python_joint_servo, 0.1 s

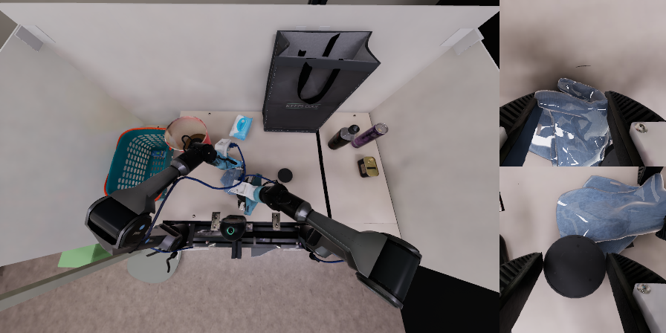R joints 51 86 -44 21 29 -38, 175 2 51, 12 43 -89, 96 -28 -1, 74. L joints -28 101 -65 -22 47 -4, 296 51 40, 6 -36 -93, -20 -92 34, 70. Camera 110 -25 690, 28 0 -96, 1 -100 0
right.servo_j([0.884, 1.499, -0.769, 0.360, 0.515, -0.658])
right.gripper.move(0.074)
left.servo_j([-0.495, 1.771, -1.132, -0.387, 0.821, -0.070])
left.gripper.move(0.070)

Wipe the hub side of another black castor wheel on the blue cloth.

right.servo_j([0.749, 1.559, -0.866, 0.425, 0.588, -0.812])
right.gripper.move(0.055)
left.servo_j([-0.493, 1.787, -1.138, -0.380, 0.833, -0.073])
left.gripper.move(0.045)
